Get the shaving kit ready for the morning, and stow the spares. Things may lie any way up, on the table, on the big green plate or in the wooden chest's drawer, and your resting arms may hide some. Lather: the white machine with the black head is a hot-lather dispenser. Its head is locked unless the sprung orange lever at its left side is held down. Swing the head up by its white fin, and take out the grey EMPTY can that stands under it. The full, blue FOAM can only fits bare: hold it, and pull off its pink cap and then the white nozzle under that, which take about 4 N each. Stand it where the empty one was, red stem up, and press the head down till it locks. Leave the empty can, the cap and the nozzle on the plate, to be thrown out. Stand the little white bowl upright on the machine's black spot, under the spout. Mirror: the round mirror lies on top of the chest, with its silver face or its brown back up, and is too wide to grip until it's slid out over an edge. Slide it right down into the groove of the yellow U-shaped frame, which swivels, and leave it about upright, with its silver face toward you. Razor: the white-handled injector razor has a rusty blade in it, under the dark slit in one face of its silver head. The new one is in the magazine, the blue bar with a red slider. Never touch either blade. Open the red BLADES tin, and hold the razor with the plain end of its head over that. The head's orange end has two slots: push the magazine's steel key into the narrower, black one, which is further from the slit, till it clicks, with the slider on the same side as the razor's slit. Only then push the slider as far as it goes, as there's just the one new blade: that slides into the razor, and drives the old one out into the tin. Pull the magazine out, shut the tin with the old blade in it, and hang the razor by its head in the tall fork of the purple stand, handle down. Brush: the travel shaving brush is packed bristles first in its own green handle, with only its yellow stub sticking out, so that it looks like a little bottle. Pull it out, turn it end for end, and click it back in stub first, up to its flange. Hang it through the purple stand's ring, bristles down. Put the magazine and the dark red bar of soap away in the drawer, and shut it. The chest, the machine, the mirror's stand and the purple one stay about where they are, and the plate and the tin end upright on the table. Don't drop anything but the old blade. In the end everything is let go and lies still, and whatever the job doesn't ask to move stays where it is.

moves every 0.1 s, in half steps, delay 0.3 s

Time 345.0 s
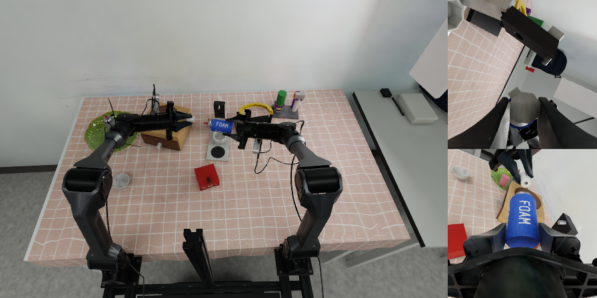C557 R502685394413534536517452586046 L469679399586534538514412545022

R512508507 L496498496
R510508506 L496498496
R510510506 L496498496
R512510507 L496498496
R512508507 L496498496
R512508507 L496498496
R510508506 L498498498
R510510506 L498496498
R510510504 L498496498
R510510504 L498494500
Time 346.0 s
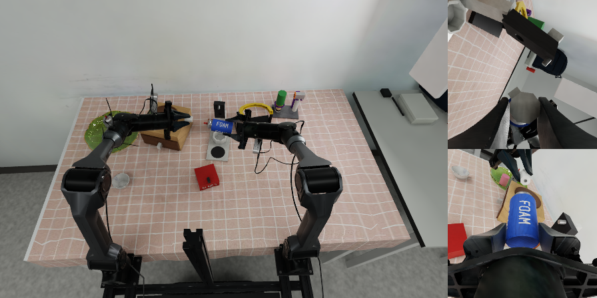C557 R502686394413534536517452586046 L468679399586534537515412545022

R510508506 L500494500
R510508506 L500494500
R512508507 L500496500
R512508507 L500496500
R510508506 L500496500
R510508506 L500496500
R510508506 L500496500
R510508506 L500496500
R510508506 L500496500
R510506506
R508502504
R504500502
hold
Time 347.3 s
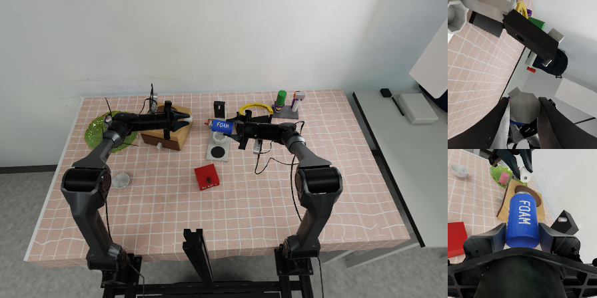C557 R502687394414535537518453586046 L468679399586534537515412545022

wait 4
L490496500506502504490
L478492499512502511490
L440482499529506529490
L408474500546508546490
L368468498557512567490
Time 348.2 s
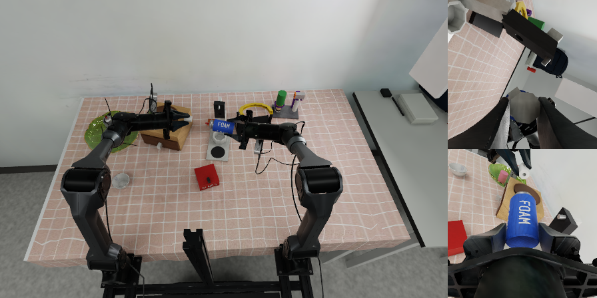C557 R503687395414535538519453586046 L467679399586535537516412544022

L346466495560512579490
L332466488556510587490
L329468482550508589490
L329468474540506588490
L329468468532504588490
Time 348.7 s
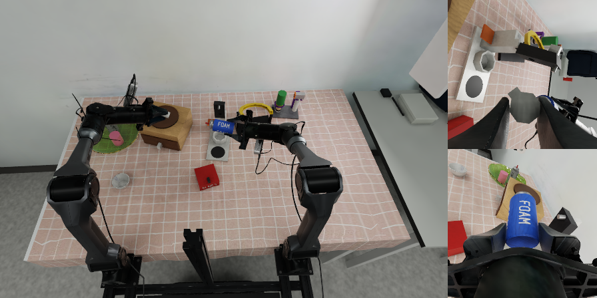C557 R503687395414535538519453586046 L445671398572551546552415513022

L335468466524502581490
L339470466518500577490
L356498491509500565490
L371522516503500552490
L391566551498504536490
